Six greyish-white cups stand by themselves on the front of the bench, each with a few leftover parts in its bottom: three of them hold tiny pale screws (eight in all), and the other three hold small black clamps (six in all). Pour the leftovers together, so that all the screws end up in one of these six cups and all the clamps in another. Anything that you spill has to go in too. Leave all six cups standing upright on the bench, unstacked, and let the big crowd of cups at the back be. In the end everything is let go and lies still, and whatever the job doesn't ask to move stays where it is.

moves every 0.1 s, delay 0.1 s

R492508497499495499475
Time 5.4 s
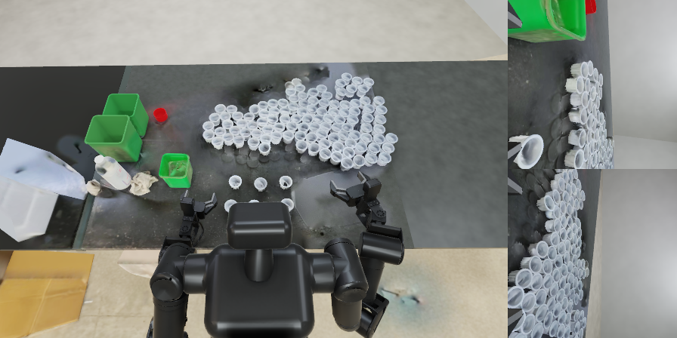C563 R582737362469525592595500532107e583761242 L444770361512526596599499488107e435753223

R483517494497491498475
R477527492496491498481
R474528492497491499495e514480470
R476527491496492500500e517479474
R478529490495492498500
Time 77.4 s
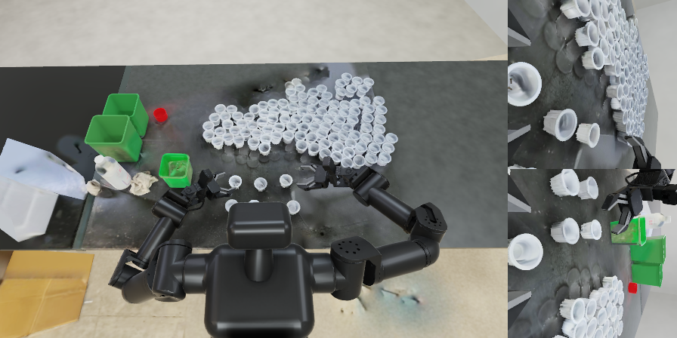C563 R546774377412542523525499597081e629714295 L472780375574542552558499419081e399753269

L505507504
L510514508
L508510506
L507507505
L507508506
L508509505
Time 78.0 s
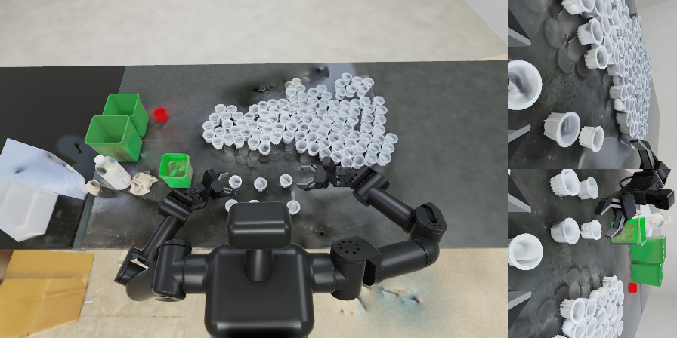C563 R546774377412542523525499597081e629714295 L476786378574542552558499419081e402755271

L505506504
L504504504500501499493
L504504504500500500493
L504505504500500500495
L505505503
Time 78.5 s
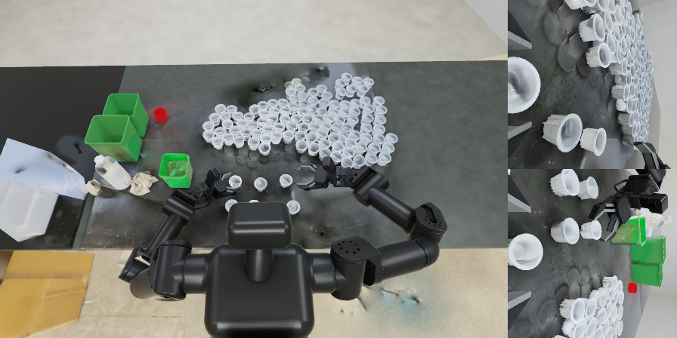C563 R546774377412542523525499597081e629714295 L478789379575542552558498418075e404757273

L503504503
L502502502501500500469
L501501501501500500469
L501501500500500500479
L500500500500500500491
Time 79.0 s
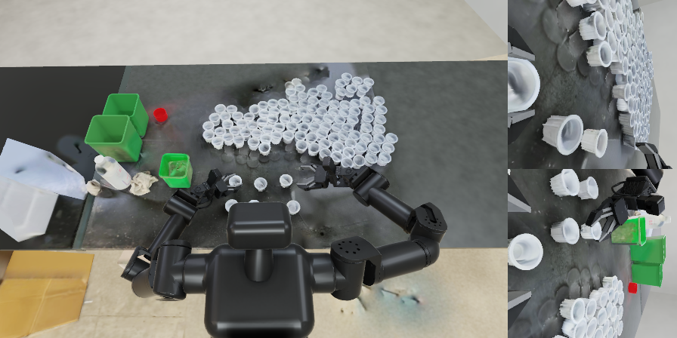C563 R546774377412542523525499597081e629714295 L479790380575542552557499418054e405757274

L500500500500500500491
L500500500500500500491
L500494500
L500489500
L500484501507503504490
L500483502513505509490
L503484501514507510490
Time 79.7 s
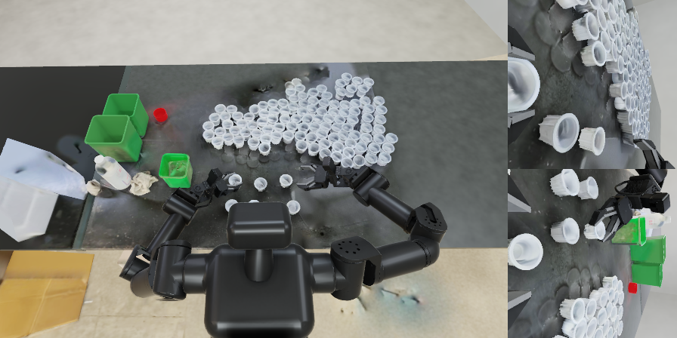C563 R546774377412542523525499597081e629714295 L479785380574542553554510416054e403756275

L505485500515507510490
L506486501515507510490
L508487501514508510490
L509487502514508510490
L510488502514507510490
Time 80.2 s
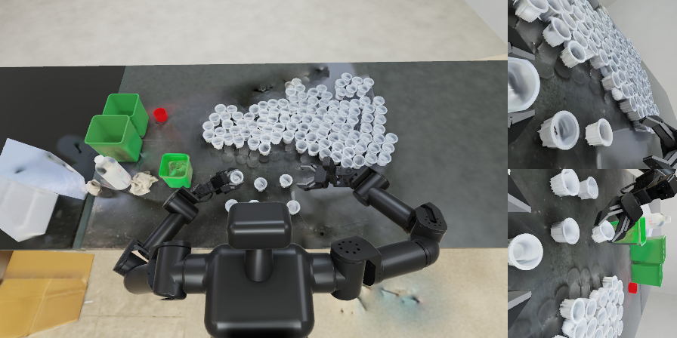C563 R546774377412542523525499597081e629714295 L482779381573542554538541417054e399752278

L512490502515507510490
L513491502515508510490
L514493502514508510490
L513494504514507511490
L514495504514507511490
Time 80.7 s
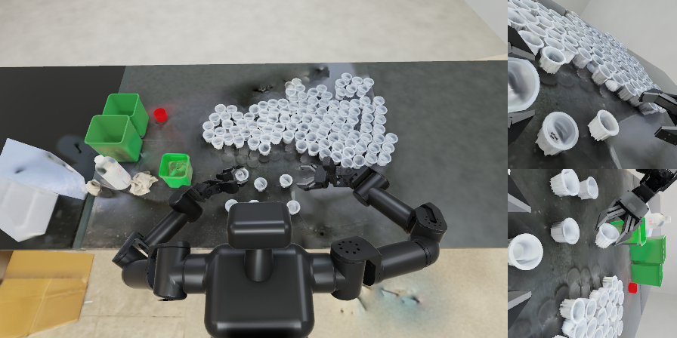C563 R546774377412542523525499597081e629714295 L489775383571543556516567428054e398750283

L513495503513507510490
L508496502508504505490
L507497502507503504490
L507499502508504506490
L508498501507504506490
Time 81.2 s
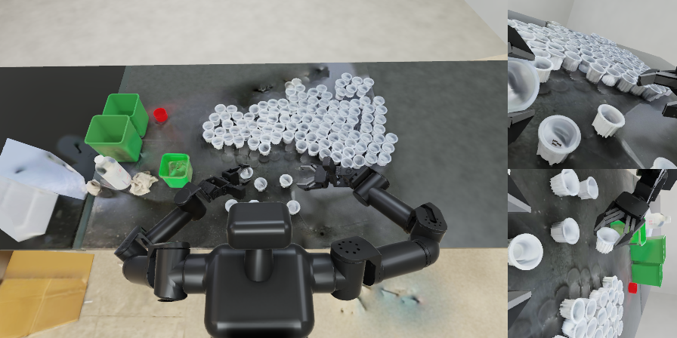C563 R546774377412542523525499597081e629714295 L493774384570543557500580440054e398750287

L506497502506503504490
L507497501507504505490
L507498502509505508490
L507498502509505507490
L504498501505502503490
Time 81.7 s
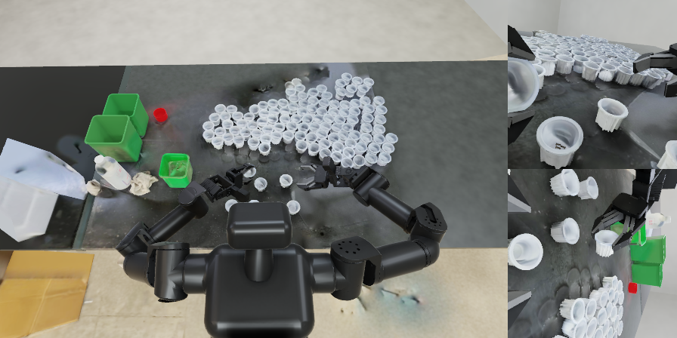C563 R546774377412542523525499597081e629714295 L496774385569543558486587452054e399749290

hold
hold
hold
hold
L509502498505504504490
L516505497511507509490
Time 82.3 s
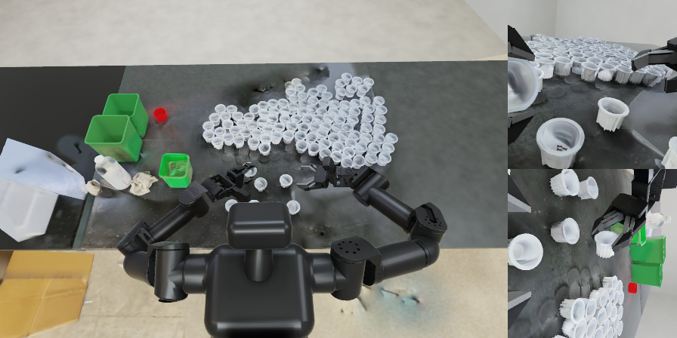C563 R546774377412542523525499597081e629714295 L498774384569543558483588456054e400749292

L519506497512508510490
L517505498511507509490
L512503499508505506490
L510502499509505507490
L508503499511506509490
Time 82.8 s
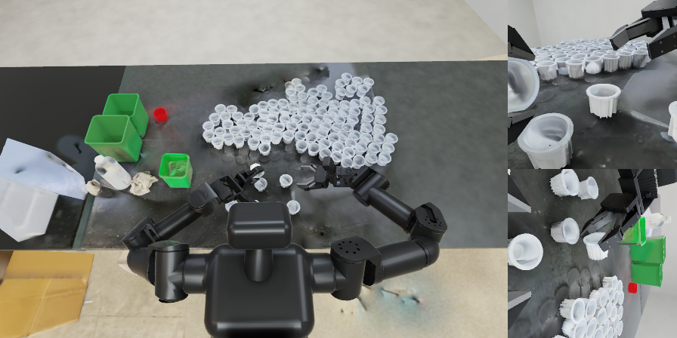C563 R546774377412542523525499597081e629714295 L505776383569543559464590477054e402749296

L506502499507505506490
L503500499507505507490
L502499499511507509490
L501499498513508510490
L500500499513508511490
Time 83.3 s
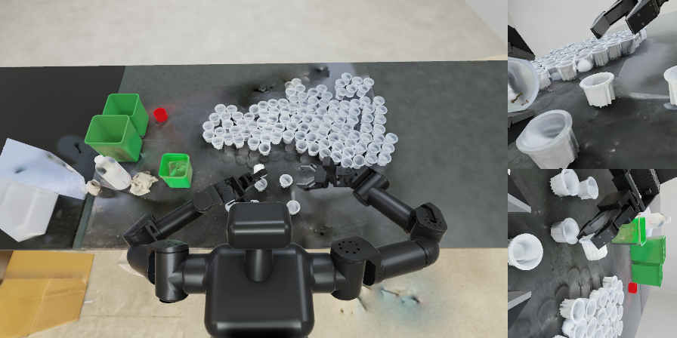C563 R546774377412542523525499597081e629714295 L508777382569543558448586499054e402747299

L501500498513508511490
L501499499513508511490
L501500498513508511490
L500500498513508510490
L501501497513508510490
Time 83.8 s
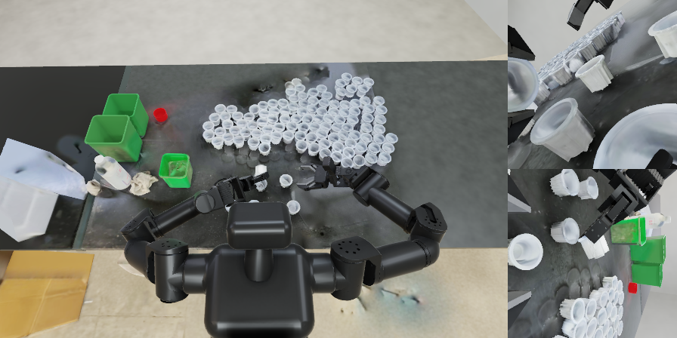C563 R546774377412542523525499597081e629714295 L508777381569543558434571526054e400744301

L500502498513507511490
L500501499507504506490
hold
hold
hold
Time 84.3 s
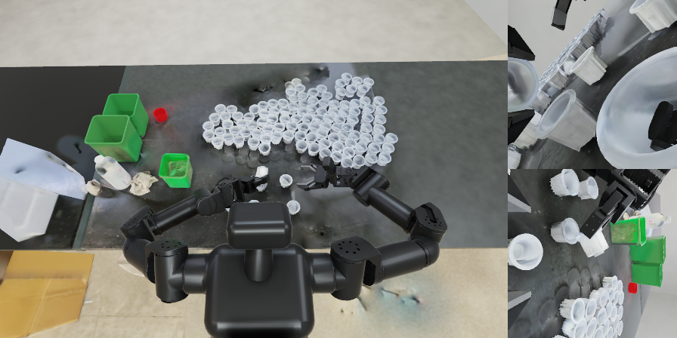C563 R546774377412542523525499597081e629714295 L509778380569543559430561538054e399743302

hold
L496497501494497496490
L492493500488494491490
L489493502487492489490
L488496501487492489490
L487498500486492489490
L486499500486492489490
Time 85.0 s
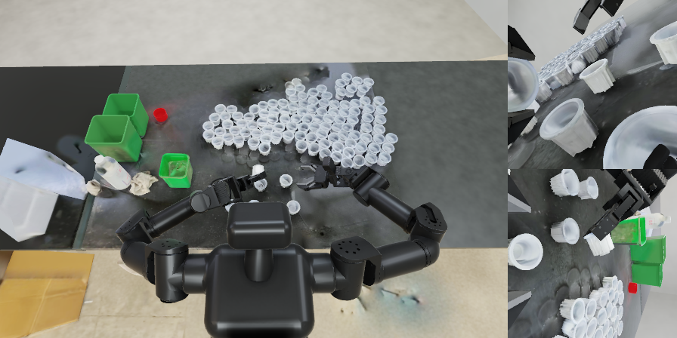C563 R546774377412542523525499597081e629714295 L504775380570543557441580513054e397743299

L487500501486492490490
L487500500486492490490
L487500500487492489490
L486501500486492489490
L487502500486492490490
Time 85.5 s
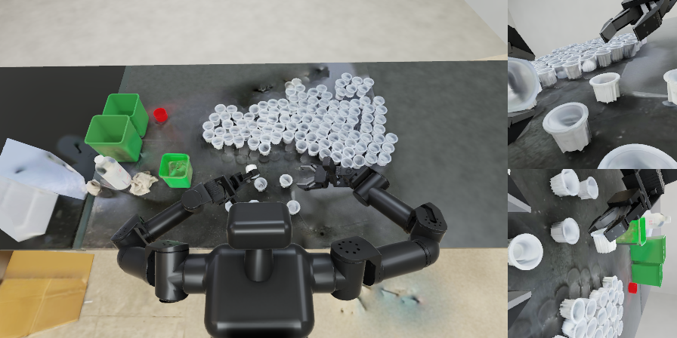C563 R546774377412542523525499597081e629714295 L498774380571543556459590484054e395743294

L487501501486492490490
L487502500486492490490
L486503500486492490490
L487503499486492490490
L486503500486492490490
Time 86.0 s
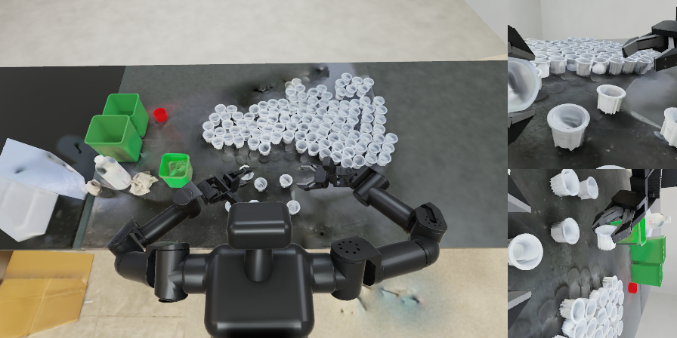C563 R546774377412542523525499597081e629714295 L492775381572542555481588456054e393744289

L487504500486492490490
L487505500486492490490
L488505499485492490490
L487506500485492490490
L488507500486492490490
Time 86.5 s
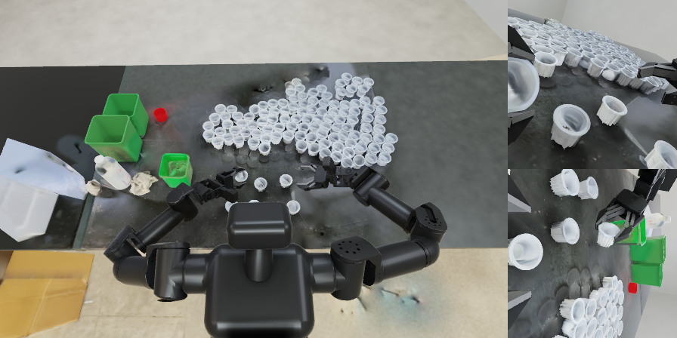C563 R546774377412542523525499597081e629714295 L486776380573542554506575434054e392745284

L488509500486492490490
L490510500485492490490
L491511500485492490490
L493511500486492490490
L493512499485492490490
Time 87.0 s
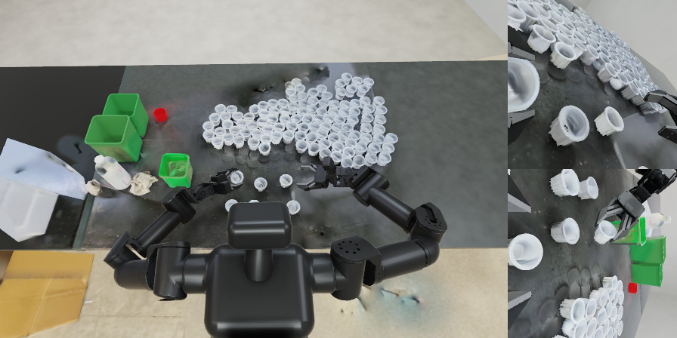C563 R546774377412542523525499597081e629714295 L481780381573542554529552420054e394747280

L495512499485493490490
L496513500486492490490
L497512500485492490490
L498511499485492490490
L499506500492495494490
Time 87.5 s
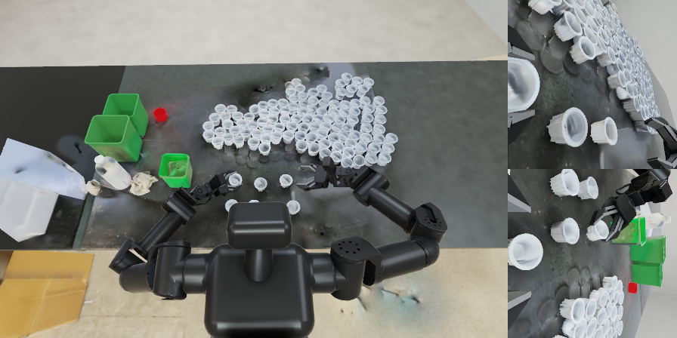C563 R546774377412542523525499597081e629714295 L479786380574542552547522415054e397751278

L500506500492495494490
L499507500487493491490
L499505500491496494490
L499504500494497496490
L500505500492496494490
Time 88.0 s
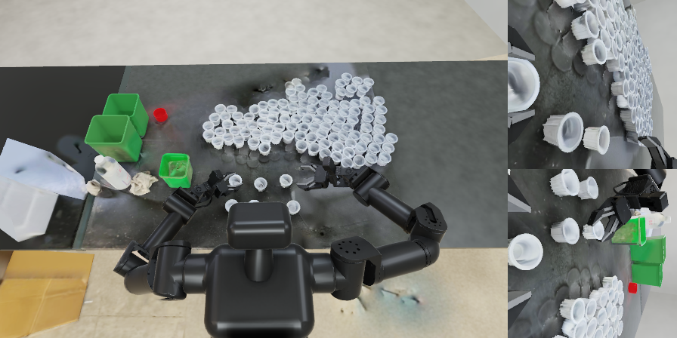C563 R546774377412542523525499597081e629714295 L479788380575542552555504417054e400753276

L500506500495497496529
L499506500499499499529
L499504500500499500521
L500503499499500500506
L500502499
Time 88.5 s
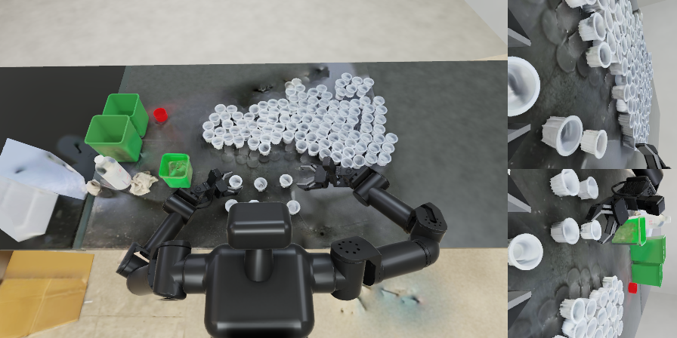C563 R546774377412542523525499597081e629714295 L479790380575541552558499418081e401754276

hold
hold
hold
L498487497
L495474496
L490468495
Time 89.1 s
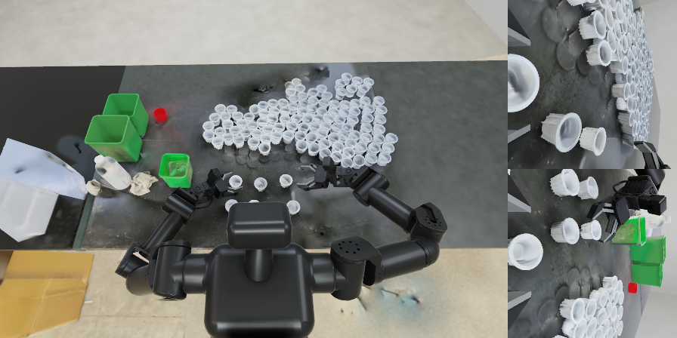C563 R546774377412542523525499597081e629714295 L479785379575542551557498418081e399753275

L488471493
L483477490
L479480487
L482490488
L488497492
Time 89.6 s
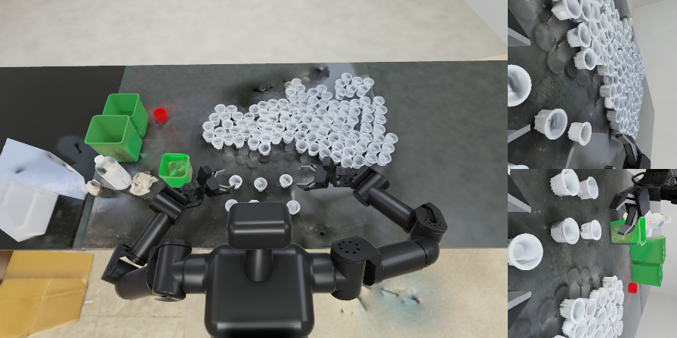C563 R546774377412542523525499597081e629714295 L471773375575542552557499418081e393748271

L493500494
L494499495
L494498495
L494498495
L495498495
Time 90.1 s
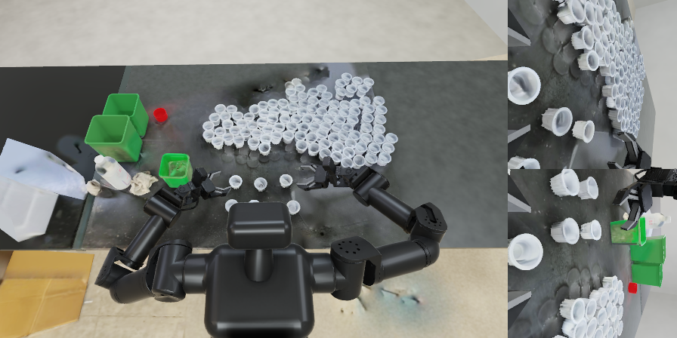C563 R546774377412542523525499597081e629714295 L468773372575542552558499418081e391745268

L497499497
hold
hold
hold
hold
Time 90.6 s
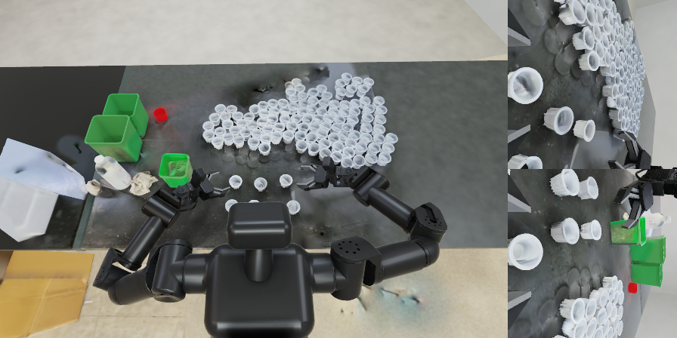C563 R546774377412542523525499597081e629714295 L467773372575542552558498418081e390744267

hold
hold
hold
hold
hold
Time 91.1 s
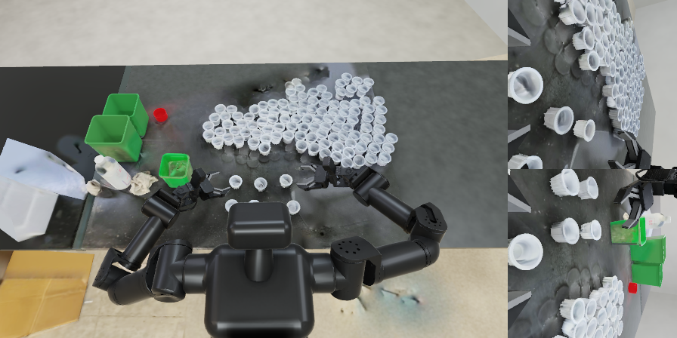C563 R546774377412542523525499597081e629714295 L467773372575542552557498418081e390744267

hold
hold
hold
hold
hold
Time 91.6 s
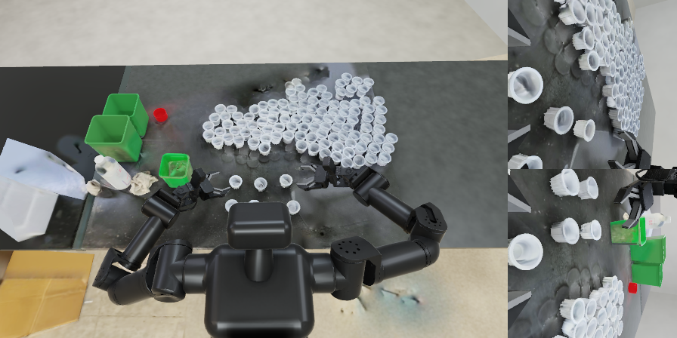C563 R546774377412542523525499597081e629714295 L467773372575542552557498418081e390744267

done
